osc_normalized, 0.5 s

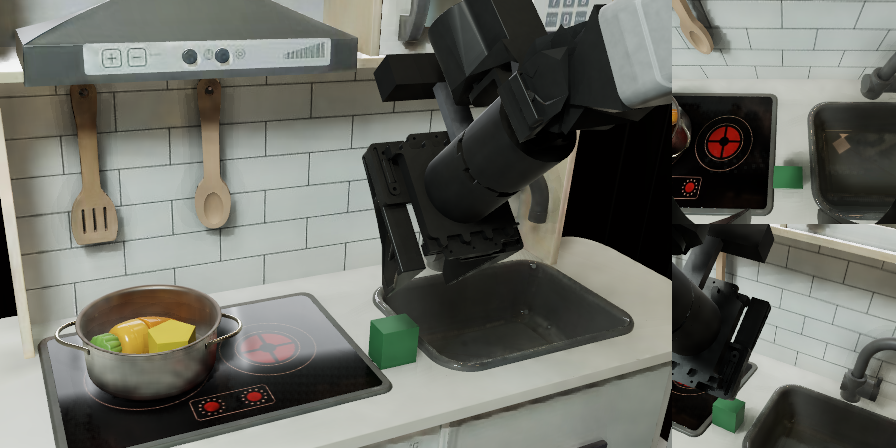R 354 34 104, 73 2 -68, 2 -100 -1, 57. Camera -120 342 384, 83 -40 -38, -42 -91 4

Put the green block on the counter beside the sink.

[-0.005, -0.001, -0.006, -0.003, 0.006, 0.002, -0.52]
